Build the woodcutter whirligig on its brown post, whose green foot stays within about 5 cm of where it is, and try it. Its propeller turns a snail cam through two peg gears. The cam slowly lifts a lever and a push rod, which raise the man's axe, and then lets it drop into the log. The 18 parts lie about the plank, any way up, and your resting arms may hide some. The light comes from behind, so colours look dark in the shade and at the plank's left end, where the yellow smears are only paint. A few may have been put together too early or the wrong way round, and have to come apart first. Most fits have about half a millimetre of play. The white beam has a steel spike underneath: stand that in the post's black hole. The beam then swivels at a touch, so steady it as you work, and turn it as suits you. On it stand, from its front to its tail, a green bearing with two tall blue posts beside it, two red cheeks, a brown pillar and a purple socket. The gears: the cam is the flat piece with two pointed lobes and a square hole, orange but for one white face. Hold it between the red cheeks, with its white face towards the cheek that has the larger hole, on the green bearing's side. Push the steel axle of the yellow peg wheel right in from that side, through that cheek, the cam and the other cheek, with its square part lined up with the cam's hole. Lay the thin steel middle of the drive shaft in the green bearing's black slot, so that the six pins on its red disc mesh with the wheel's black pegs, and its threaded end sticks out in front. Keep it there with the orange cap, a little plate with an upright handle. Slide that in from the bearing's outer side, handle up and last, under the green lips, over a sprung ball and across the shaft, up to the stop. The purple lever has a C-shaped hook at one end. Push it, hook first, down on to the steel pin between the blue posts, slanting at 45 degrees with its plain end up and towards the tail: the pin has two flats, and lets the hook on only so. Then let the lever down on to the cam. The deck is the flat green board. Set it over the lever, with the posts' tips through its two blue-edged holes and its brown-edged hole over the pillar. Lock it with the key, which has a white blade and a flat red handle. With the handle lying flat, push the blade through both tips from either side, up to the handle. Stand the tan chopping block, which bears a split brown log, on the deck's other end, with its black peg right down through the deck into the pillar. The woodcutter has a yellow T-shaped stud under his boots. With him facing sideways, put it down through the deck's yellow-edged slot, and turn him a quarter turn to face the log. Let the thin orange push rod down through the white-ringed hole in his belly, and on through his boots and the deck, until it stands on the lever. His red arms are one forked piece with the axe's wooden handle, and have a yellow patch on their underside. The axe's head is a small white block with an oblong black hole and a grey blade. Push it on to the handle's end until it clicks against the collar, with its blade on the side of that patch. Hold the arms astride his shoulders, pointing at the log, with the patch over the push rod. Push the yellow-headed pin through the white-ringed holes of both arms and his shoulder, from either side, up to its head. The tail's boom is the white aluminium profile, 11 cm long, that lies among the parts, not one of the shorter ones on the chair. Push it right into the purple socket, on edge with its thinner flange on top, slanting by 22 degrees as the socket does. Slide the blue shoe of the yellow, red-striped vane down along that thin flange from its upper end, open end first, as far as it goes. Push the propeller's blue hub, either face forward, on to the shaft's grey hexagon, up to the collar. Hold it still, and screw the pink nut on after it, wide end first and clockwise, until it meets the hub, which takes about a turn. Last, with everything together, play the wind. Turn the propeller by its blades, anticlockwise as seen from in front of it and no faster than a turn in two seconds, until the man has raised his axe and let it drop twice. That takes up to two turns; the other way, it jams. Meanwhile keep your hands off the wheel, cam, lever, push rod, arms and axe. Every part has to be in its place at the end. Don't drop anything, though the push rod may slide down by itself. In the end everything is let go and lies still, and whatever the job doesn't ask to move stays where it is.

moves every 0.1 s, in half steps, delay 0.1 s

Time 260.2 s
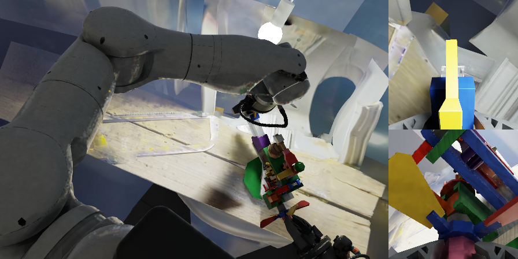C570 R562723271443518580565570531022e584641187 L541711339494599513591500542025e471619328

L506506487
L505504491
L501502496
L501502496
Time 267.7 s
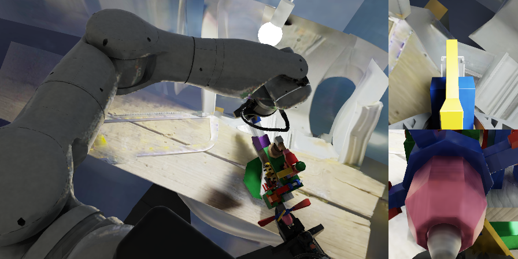C570 R562739279462537584591501541000e581644187 L542712338495599513591499542025e471620327

R549470526
R541458519e517480483
R534450515e518476476
R521444510
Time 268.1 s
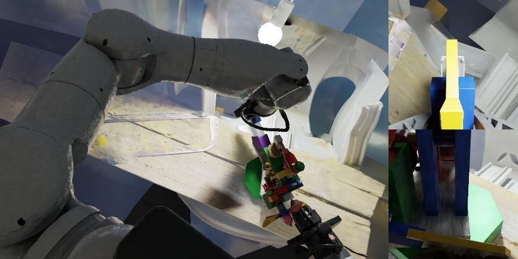C570 R571732283462537585591500541000e584641187 L542712338495599513591499542025e471620327

R510444503
R495442496
R486442491
R486466491
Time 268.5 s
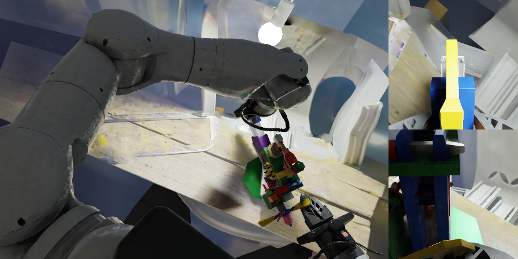C570 R573721284462537585591499541000e588634182 L542712338495599513591499542025e471620327

R493490496
R497502497
hold
hold
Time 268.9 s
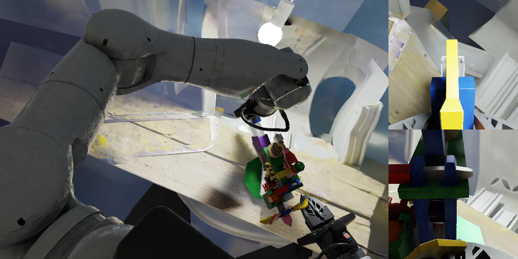C570 R572718283462537585591500541000e590631179 L542712338495599513591499542025e471620327

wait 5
R485480493
R470462486
R457462480
R452470476
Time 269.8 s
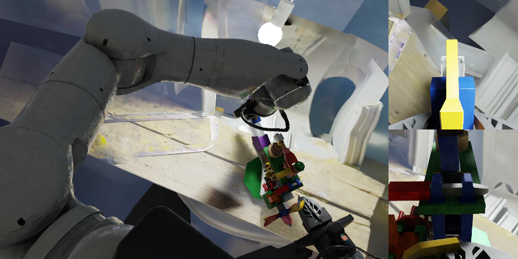C570 R568714282463537585591500540000e591628176 L542712338495599513591499542025e471620327

R447484473
R442494470
R441510471
R443520471
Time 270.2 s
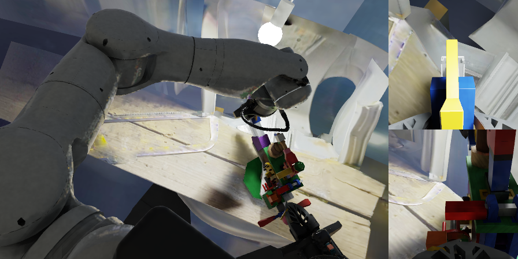C570 R559711278463537585591499540000e590626172 L542712338495599513591499542025e471620327

R448530475
R451538477
R466550482
R473556485
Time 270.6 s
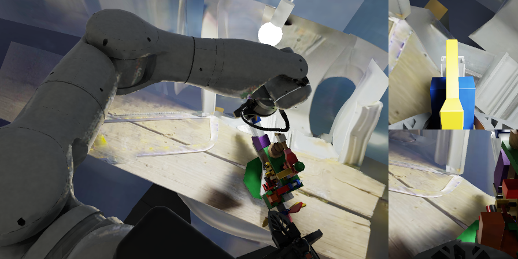C570 R549717273462537585591499541000e587629172 L542712338495599513591499542025e471620327

R486560491
R494562495
R509560502e469540518
R518556510e471540522
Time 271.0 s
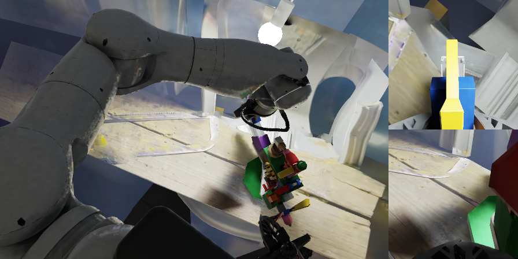C570 R547728272462537585591500541000e582637175 L542712338495599513591499542025e471620327

R536548517
R541544519
R553530527
R555520528
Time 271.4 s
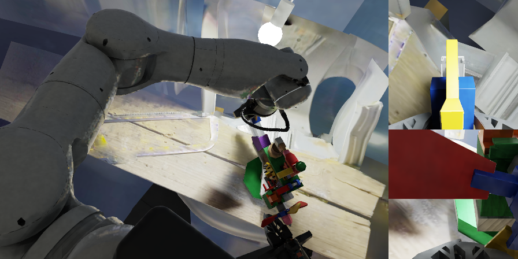C570 R552738274461537584591501541000e578643181 L542712338495599513591499542025e471620327

R559506529
R560496532
R558482530
R555472528
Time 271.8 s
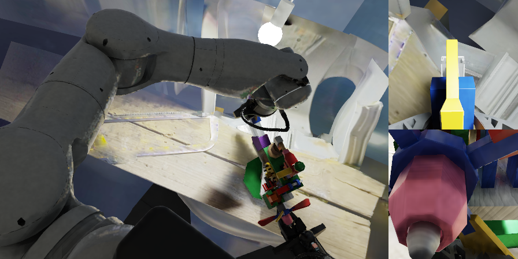C570 R563739279462537584591501541000e579645186 L542712338495599513591499542025e471620327

R547462521
R540452521
R527444515
R519440511
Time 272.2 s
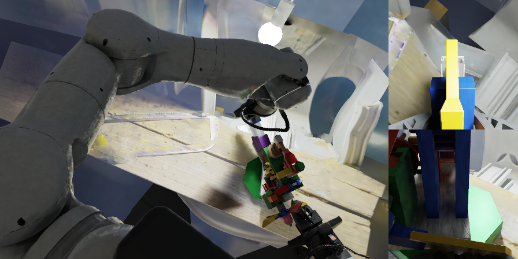C570 R571732283462538585591501541000e583641185 L542712338495599513591499542025e471620327

R507438504e515468463
R497438497e513466459
R482444490
R472450487
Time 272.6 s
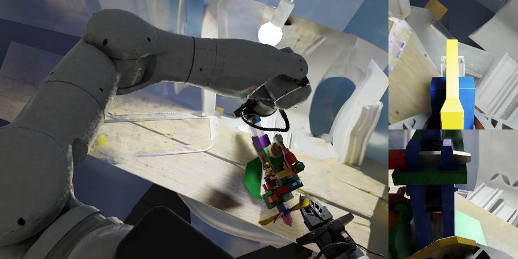C570 R572720284462537585591500541000e587634179 L542712338495599513591499542025e471620327

R460458482
R454464477
R447478473
R443490471
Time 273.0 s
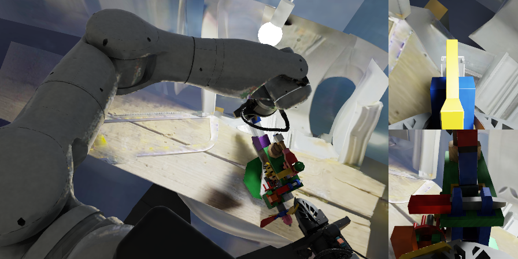C570 R565711281463537585592499540000e589628173 L542712338495599513591499542025e471620327

R442504470
R443514471
R447526473
R450534476
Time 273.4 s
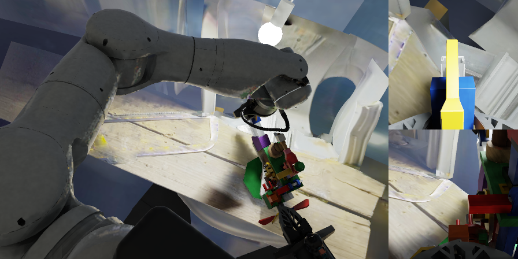C570 R555712276463537585591499541000e588627170 L542712338495599513591499542025e471620327

R461546481
R469554484
R482560490
R490562494e464542512
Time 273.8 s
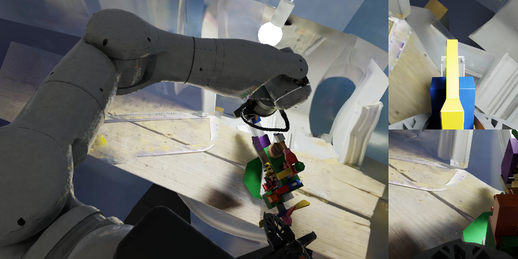C570 R548721273462537585591500541000e583633171 L542712338495599513591499542025e471620327

R504560501e467542517
R516556506
R511524499
R502490494
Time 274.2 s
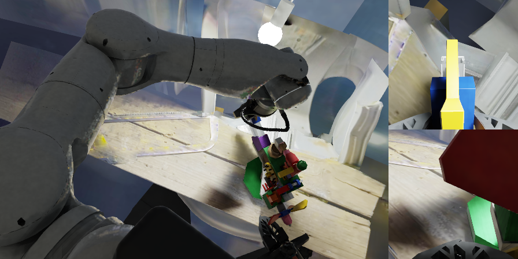C570 R548732272462537585591500541000e578640174 L542712338495599513591499542025e471620327

R506484477
R513496466
R514502468
R512502473
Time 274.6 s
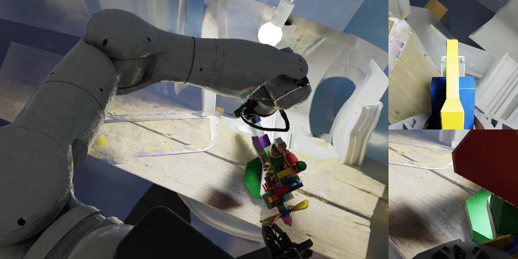C570 R549730268462537585591500541000e579638172 L542712338495599513591499542025e471620327

R512502476
R511502481
R509502484
R507502485
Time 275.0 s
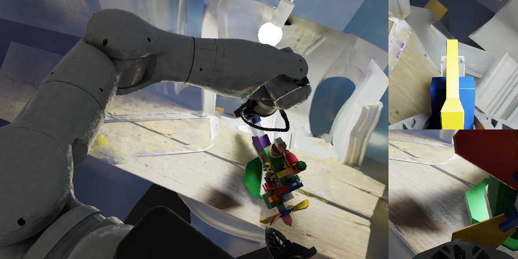C570 R551730264462537585591500541000e580636170 L542712338495599513591499542025e471620327

R509502486
R509502486
R507500488
R505502491
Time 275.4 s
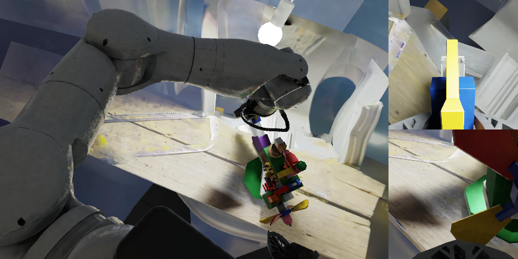C570 R552730262462537585591500541000e580635170 L542712338495599513591499542025e471620327

R503500497
hold
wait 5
L501500496500502500516
L501500496500502500516
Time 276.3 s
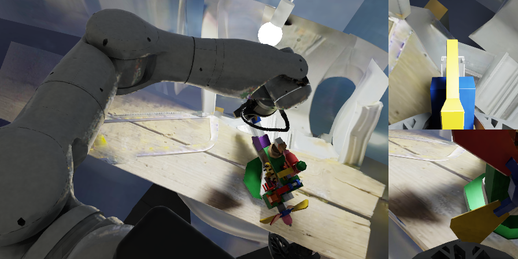C570 R553730261462537585591500541000e580635169 L542712337495599513591499542025e472620327

L500500497500502500513
L498500506
L498498506
L496498507
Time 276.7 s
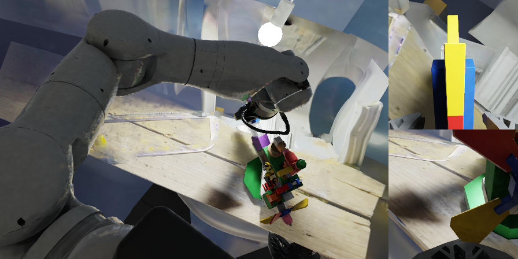C570 R553730261462537585591500541000e580635169 L543712336495599513591499540038e472620327

L496498507
R502500494 L498484506
R503498490 L499468504
R506494487 L502444504
R509492484 L503430503
R510492482 L504424501
